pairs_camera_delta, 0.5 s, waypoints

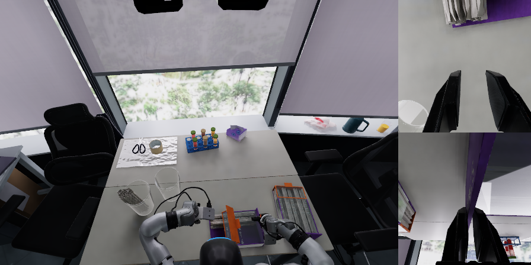R 294 418 889, -1 28 96, -100 6 -3, 5. L -4 414 877, 20 62 76, -7 78 -62, 24. Camera 1020, -3 -69 -72

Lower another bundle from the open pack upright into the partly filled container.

R: position x=+4 y=+0 z=+0 rotation rx=-0.5 ry=+1.2 rz=-0.1 grip=-5 | L: position x=+38 y=+12 z=+9 rotation rx=-4.2 ry=+2.8 rz=-8.9 grip=+1
